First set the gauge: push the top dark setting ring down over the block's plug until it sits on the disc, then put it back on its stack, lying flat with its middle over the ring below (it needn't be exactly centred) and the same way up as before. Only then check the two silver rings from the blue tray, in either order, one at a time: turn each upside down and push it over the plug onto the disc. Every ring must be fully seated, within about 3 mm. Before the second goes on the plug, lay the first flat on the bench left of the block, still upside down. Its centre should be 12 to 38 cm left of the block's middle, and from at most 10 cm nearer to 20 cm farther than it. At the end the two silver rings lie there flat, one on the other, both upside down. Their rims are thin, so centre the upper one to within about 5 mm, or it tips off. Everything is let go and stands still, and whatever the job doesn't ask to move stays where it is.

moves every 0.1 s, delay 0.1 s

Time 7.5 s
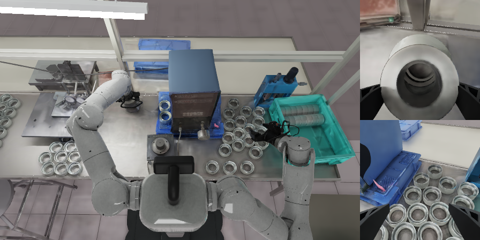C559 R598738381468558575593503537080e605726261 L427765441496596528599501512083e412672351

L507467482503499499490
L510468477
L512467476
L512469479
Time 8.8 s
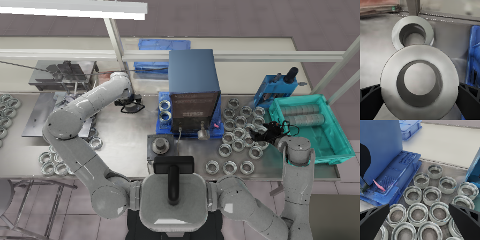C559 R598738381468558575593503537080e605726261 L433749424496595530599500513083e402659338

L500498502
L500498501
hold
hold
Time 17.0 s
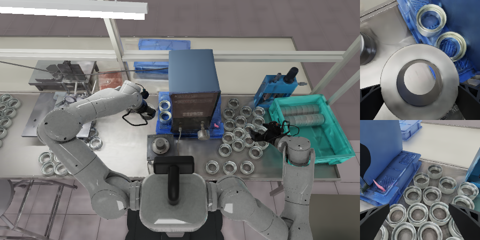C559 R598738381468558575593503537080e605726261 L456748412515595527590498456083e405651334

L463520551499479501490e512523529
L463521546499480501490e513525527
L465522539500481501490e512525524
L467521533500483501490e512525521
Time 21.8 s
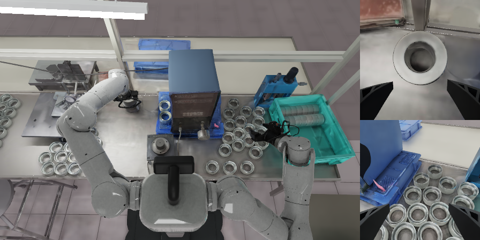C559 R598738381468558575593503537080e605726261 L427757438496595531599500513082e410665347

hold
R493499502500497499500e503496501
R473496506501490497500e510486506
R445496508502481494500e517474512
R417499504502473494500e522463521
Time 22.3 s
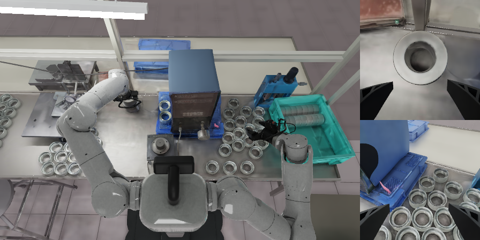C559 R591737383463558572589499546080e608721263 L427758438496595530599500513082e410665347

R393506493500467497500e524457531
R378514476498463501500e521455542
R373518455495463506500e516459550
R380519437490466510500e509466555
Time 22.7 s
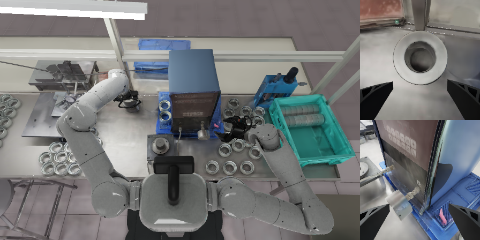C559 R545739380433557548557498582080e616705276 L427758438496595530599500513082e410665347

R395514427488470512500e503474555
R417509427487476512500e498483550
R441503439489482510500e496491539
R467500461493490506500e496495524
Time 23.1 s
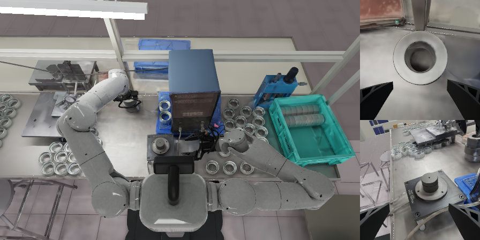C559 R505743354412546510521519596080e619696295 L427758438496595530599500513082e410665347

R488501484497496502500e498498510
R497500497
hold
hold
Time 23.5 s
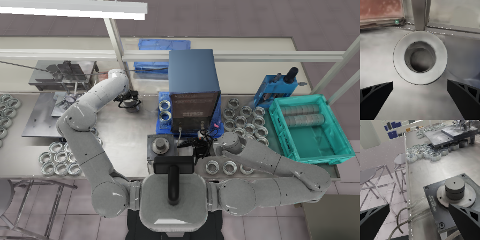C559 R499743347410543502514524596080e618694301 L427758438496595530599500513082e410665347

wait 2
L502500501501501501500e500498499
L508500505505505501500e501496499
L518499511509510502500e503493498
L527498512512515502500e505490498
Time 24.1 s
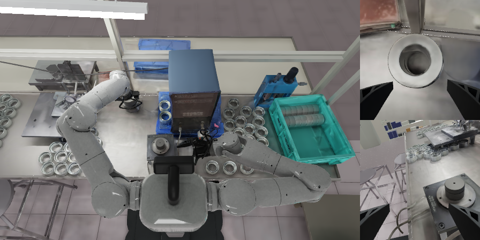C559 R499743347410543502514524596080e618694301 L429758440497593536600500508082e410664346

L539498510514521501500e506488497
L548499503514527501500e506487496
L559499492513532499500e507486496
L565501477510535498500e507485495
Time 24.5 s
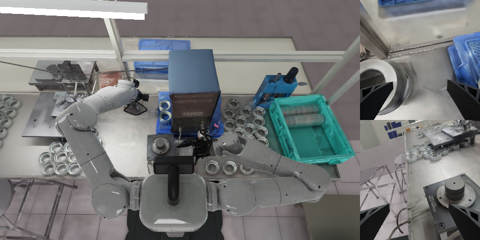C559 R499743347410543502514524596080e618694301 L447757442513584553596502473082e413659345

L563503463507536497500e507486495
L558505453504534497500e507487495
L546505449501530497500e506489495
L534504455500524497500e504492496
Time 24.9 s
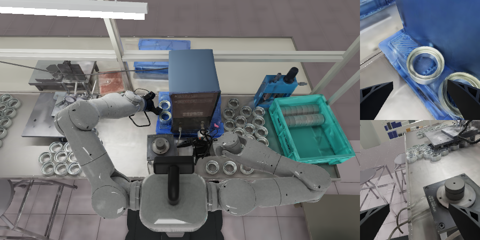C559 R499743347410543502514524596080e618694301 L473759425544577545570501429082e415654344

L517502473500514499500e502495497
L506500489500505500500e501498499
L502498499
hold
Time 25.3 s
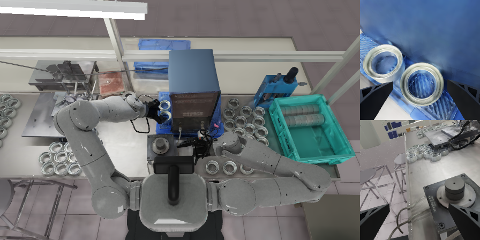C559 R499743347410543502514524596080e618694301 L479760415553577536557500418082e416652343

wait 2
L502505500
L503511500
L503512498
L503512500
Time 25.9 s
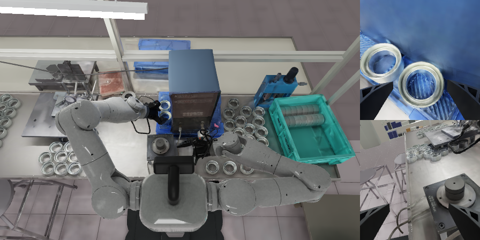C559 R499743347410543502514524596080e618694301 L480762415553577537557500418082e417654344

L504513502
L502510501
L502509501
L503510502
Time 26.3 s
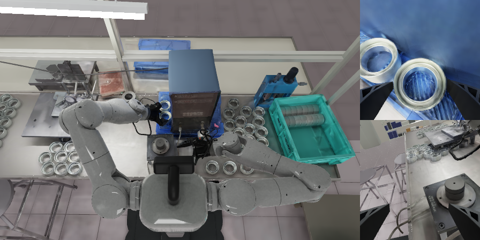C559 R499743347410543502514524596080e618694301 L481767416553577537557500418082e418656346

L503510501
L503508501
L502504502
L502502501
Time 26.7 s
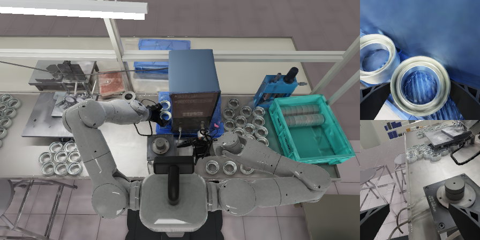C559 R499743347410543502514524596080e618694301 L482770416553577537557500418082e419658348

L501501501500500500490
hold
L500500500500500500480
L501500500500500500484
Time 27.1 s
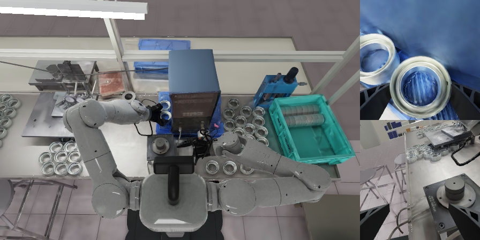C559 R499743347410543502514524596080e618694301 L482770417553577536557500418070e419659348

L501500500500500500490
L500500500500500500490
L500500500500500500490
R498500500 L500498500
R496500501 L500496500
R492500504502500501500 L500491500
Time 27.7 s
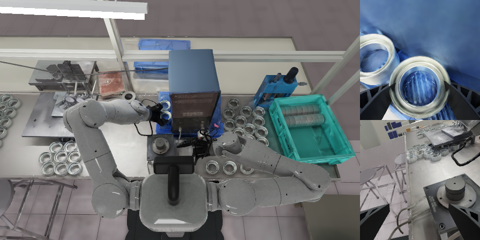C559 R498743347410543502514524596080e618694302 L482770416553577536557500418067e419658348

R489501506503501501500 L500487501
R493501503 L500490501
R492500502501500501500 L499489501
R489500505502500502500 L498487500
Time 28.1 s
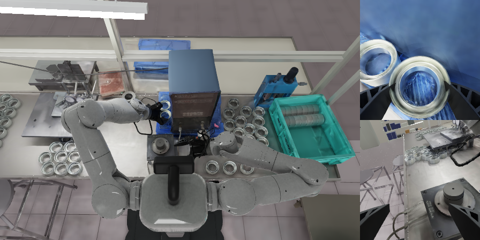C559 R495743349409542504514521597080e617693306 L482767416553577536557500418067e419656347

R491501504 L498487502
R491501504502500500500 L497491500499499497490
R489500506503501501500 L495494497498499495490
R491500504 L495497499498499497490
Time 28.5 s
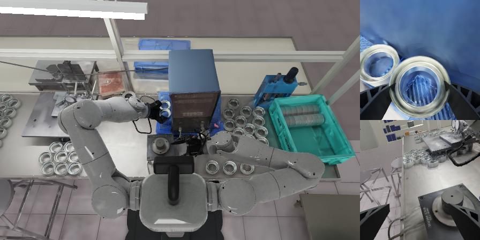C559 R490743351409540506514518597080e616692311 L481763416554576535557498418067e417655345

R493501503501500501500 L494494498497499495490
R492500504502500501500 L492490495496499492490
R491500504502500501500 L489489496495497490490
R494500503 L493493499498498494490
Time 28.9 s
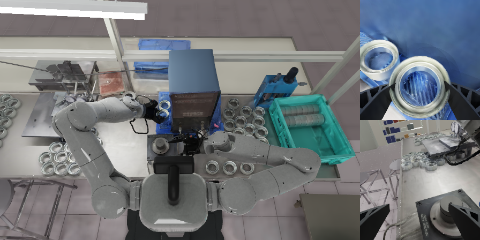C559 R487743353408539507514516598080e614692316 L479761414561573531557488419067e412656343

R495501503501500500500 L492494499498498495490
R493500504502501500500 L492491495496499492490
R491499504502501501500 L489489495495498490490
R493499502 L492492498496498493490
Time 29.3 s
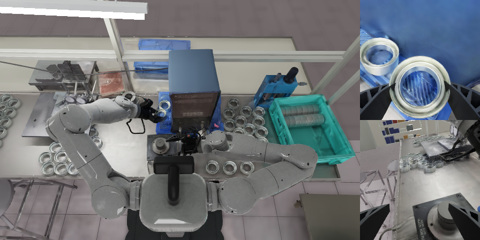C559 R484743355408538508515514598080e612692319 L476758412567568528557477421067e407658341

R494498503501500500500 L492493498496498493490
R492496504502500501500 L492491495496498491490
R491494505 L489491495495498491490
R494496503 L492493497496498494490
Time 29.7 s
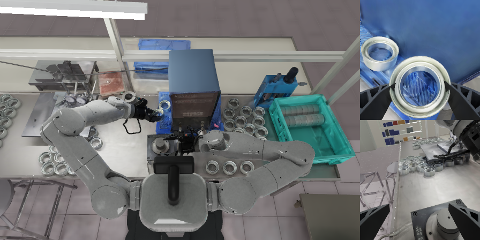C559 R481741356407536509515513598080e611691323 L473755410574562525555465424067e402660338

R492493505502501500500 L489490496495498491490
R488490507503501501500 L486486491492498486490
R485487506503500501500 L482486492492496484490
R485487507503500501500 L483486491492496484490
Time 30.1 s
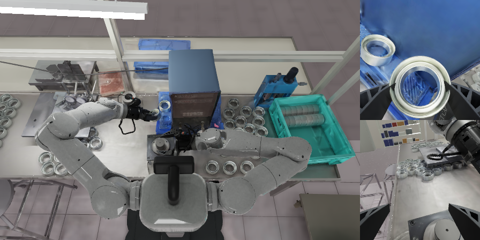C559 R477738358407535511515511598080e608690327 L468750407583552521550449429067e397663335

R486487507503500501500 L483486491491496484490
R486487507502500501500 L484486491491497484490
R485487507503500501500 L486486490491497484490
R485488508503500501500 L487486490490496484490
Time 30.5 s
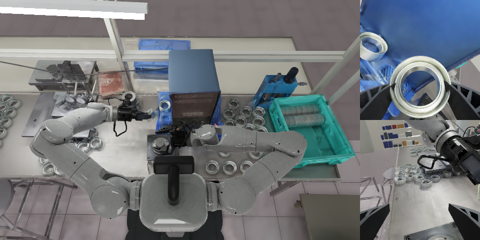C559 R471733361407534512515508598080e604688332 L462743402592535518538430440067e391669331

R486487507502500501500 L487486489490497483490
R486487508503501501500 L487486490491497483490
R485487507503501501500 L487487490490496483490
R485487506502500502500 L488486489490497483490
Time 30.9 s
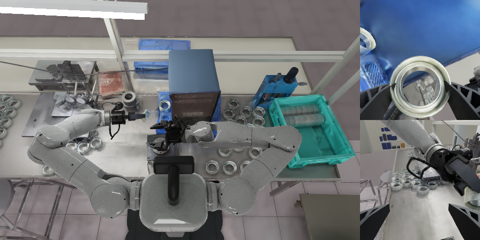C559 R465728364406532514516505599080e600686337 L457737398597515518522414453067e386674328

R486487507503500502500 L487487489491497483490
R486487508503501501500 L487487490491496483490
R485486507 L487487489490497483490e487518482
R485487507503500501500 L488486488490497483490e487519480
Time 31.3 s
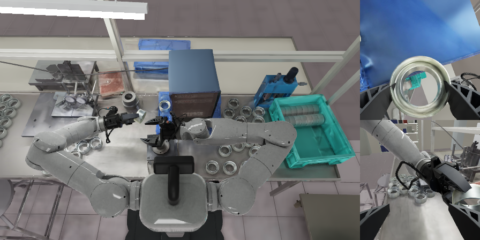C559 R459722367406530515517502599080e596685342 L452731394597494522501405468067e383679324

R486487508503500501500 L486485489491496482490
R486487507503500501500 L487484489490497482490
R485487508503501501500 L488486489490497483490
R485487507502501501500 L488486489491497483490e490516475
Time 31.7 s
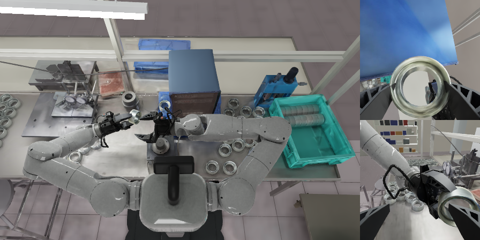C559 R453717371405528517517499599080e591683345 L447725389592474528479404482067e378685317

R486487507502500501500 L487485489491497483490e490517472
R486487507503500501500 L486485488491496483490
R486487507503500501500 L487485489490496482490
R485487507503501501500 L486484489490497482490
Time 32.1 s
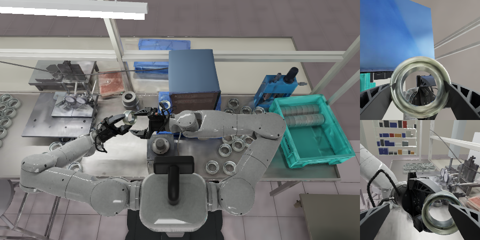C559 R448712374405526518517496598080e586681349 L442719385583458537457410496067e375690308

R486487508 L487485489491497483490
R486488506502500501500 L487485490492497484490
R490491505 L491488492495498488490
R494494503 L493491495497498492490
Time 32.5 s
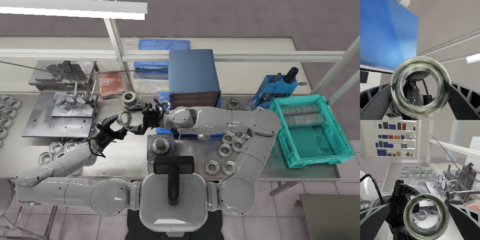C559 R442707376405524519518494598080e581679351 L437714381571447546438422506067e373693298

R498496502 L497496498498499496490
R499498501 L498497499
L499498500
hold
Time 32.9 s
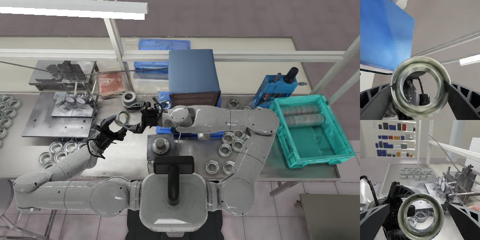C559 R441706377405524519518493598080e580679352 L436713380568445549434425507067e373695294

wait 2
L504496498
L508492496
L507493496
L506492497
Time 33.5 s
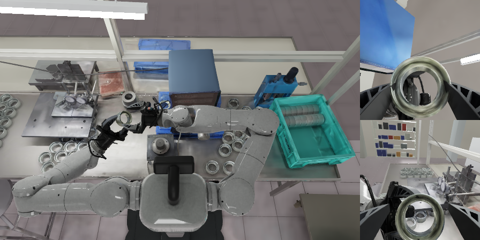C559 R441706377405524519518493598080e580679352 L438711379568445549434425507067e373697291

L509491498
L506492498
L506493498
L508493498
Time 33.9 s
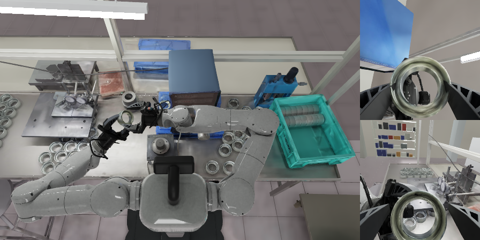C559 R441706377405524519518493598080e580678352 L441708378568445549434425507067e373699287

L507493498
L504496499
R500500500501500501476 L502499499
R500500500501500501476
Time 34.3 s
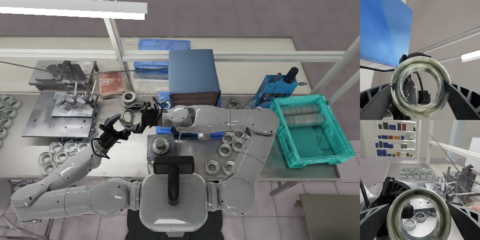C559 R441706377405523519518493598075e580679352 L443706378567444549434425507067e373699285

R501502500500500500487
R501502500500500500489
R501502500500500500488
R501501500500500500488
R500501500 L500500500500500500514
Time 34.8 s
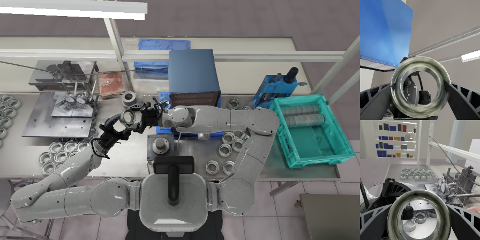C559 R441706377405523519518493598068e580679352 L443706377567445549434425507067e373699285

L500500500500500500514
L500500500500500500510
R499497500
R499497500
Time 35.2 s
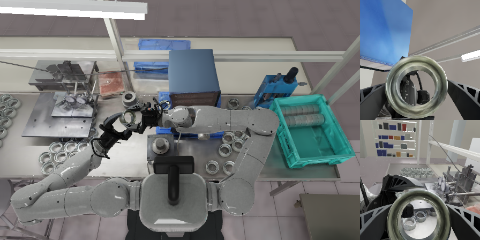C559 R441707377405523519518493598068e580679352 L443706377567445549434425507080e373700284

R500498500
hold
R502488499 L497495500
R505479498 L495489500
R507471497 L492484500
R507470497 L491483499
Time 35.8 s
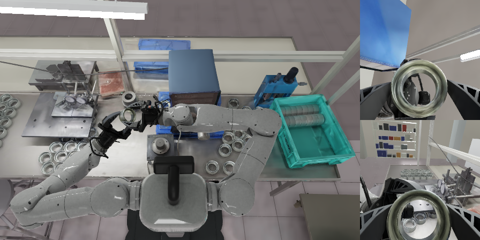C559 R442701377405523519518493598068e582677350 L442703378568445549434425507080e374701281

R521470496 L483477504506494500500
R535472495 L475470509512488501500
R541472497 L473467511514487501500
R540472497 L473466511513487500500
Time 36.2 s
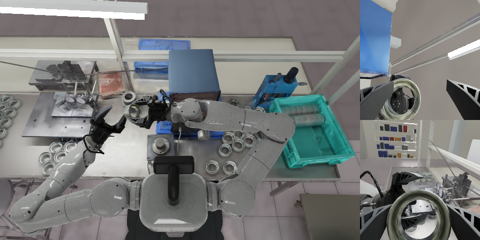C559 R452690374405524519517493598068e590673343 L434693380562439550434425492080e374703277

R524483499 L485480506508493501500
R507494501 L495493501503498500500e499496502
Le499495502
L502502500
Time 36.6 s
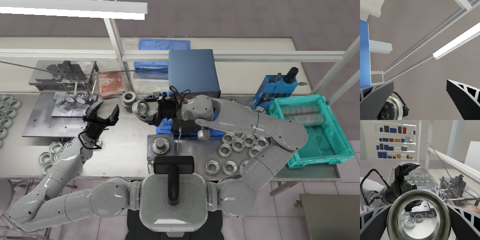C559 R460684373405523519518492598068e597673337 L429686383557434549435427478080e374703277

hold
hold
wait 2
L503503502499501502500e499499502
L511510507499501507500e498495509
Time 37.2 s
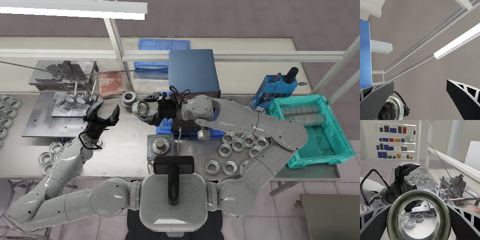C559 R460684373405523519518492598068e597673337 L429686383558435549435427479080e374702278

L521519513499502514500e496491518
L531530518499504521500e495486527
L537540521500505527500e495482536
L540549523501506531500e497479543
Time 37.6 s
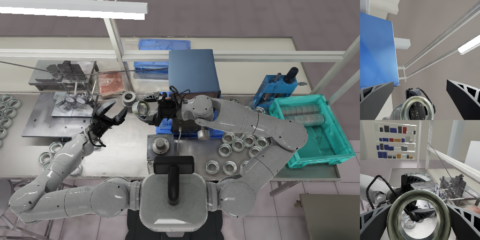C559 R460684373405523519518492598068e597673337 L440696388574451547455413481080e373698287

L541558524502507535500e501477549
L539567524504509538500e505475554
L532564526509510541500e511473558
L527565528511511541500e518473559
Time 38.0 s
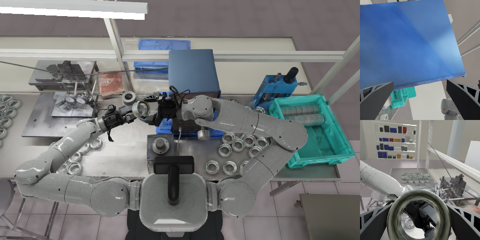C559 R460684373405523519518492598068e597673337 L456722397593494536503403475080e375688307

L522563529513513541500e525474559
L517557532516515540500e531476557
L514548535519516538500e536479553
L514540537520516535500e540481548
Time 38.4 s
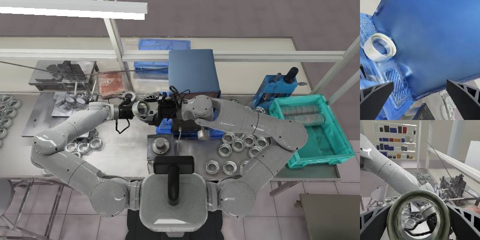C559 R460684373405523519518492598068e597673337 L464747410588542523548429448080e386678329

L516530537520517531500e543483543
L517521536520517527500e543487537
L519514534519516523500e541490530
L520509529516514519500e537492524
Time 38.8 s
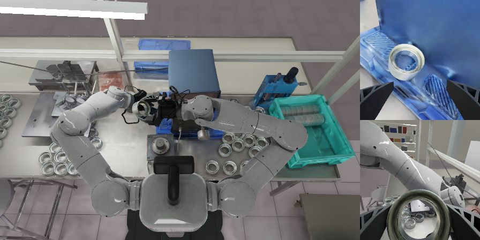C559 R460684373405523519518492598068e597673337 L470758426569569523553474420080e403672345

L519504523513512515500e531494518
L516502517510509511500e523497512
L510501510506505506500e514499507
L505500504502502502500e506500503
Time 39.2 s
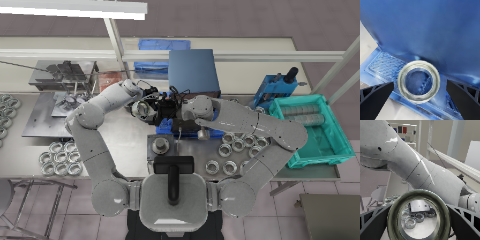C559 R460684373405523519518492598068e597673337 L477760434559576527543499410080e415669351

L500500501
hold
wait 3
R497522501496501494490e494497504
R494576501489504478490e479490515
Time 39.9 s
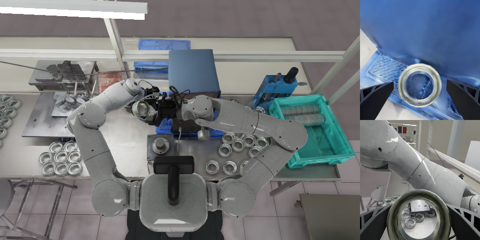C559 R460686373405525519518493598068e595672338 L478760435558577527542500409080e416669352

R504632499484506459490e460483524
R527654491485505449490e449480526
R547634490491504451490e450483521
R542583493496502466490e465489512
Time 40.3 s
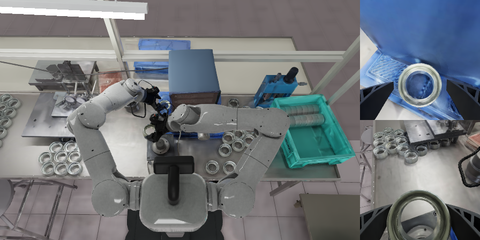C559 R467738371437577515526502597068e582667346 L478760435558577527542500409080e416669352

R518530498499500486490e484495505
R503504502
R500499503
R500499502
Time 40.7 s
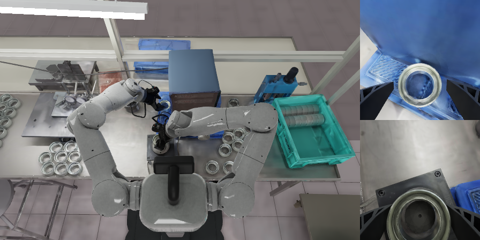C559 R475752369455588512526500596068e575665349 L478760435558577527542500409080e416669352

R500499502
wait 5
R500503500
R500506500
R501507500
R501506500
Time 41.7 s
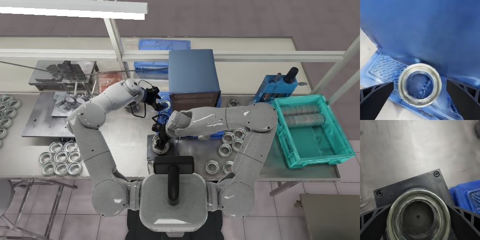C559 R475753370455588513526500596068e574665349 L478760435558577527542500409080e416669352

R500505500
R500505499
R500507499
R500509499
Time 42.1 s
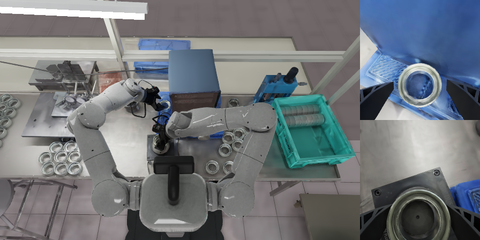C559 R475755370455588513526500596068e574666350 L478760435558577527542500409080e416669352

R500511499
R500511499
R501507499
R501507500
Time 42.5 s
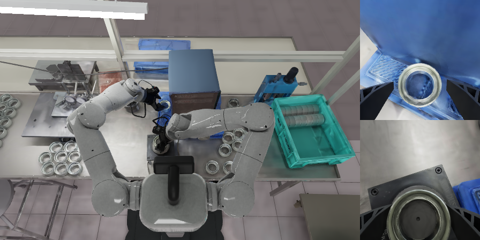C559 R475758370455588513526500596068e573668351 L478760435558577527542500409080e416669352

R500509500
R500507499
R500505499
R500506500
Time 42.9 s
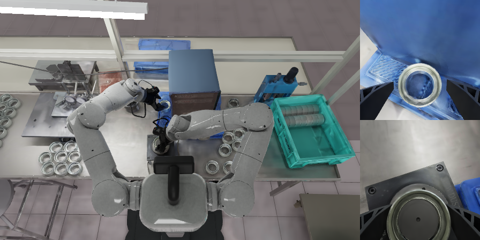C559 R475761370455588513526500596068e573669352 L478760435558577527542500409080e416669352

R501507500
R500506500
R500504499
R500504499
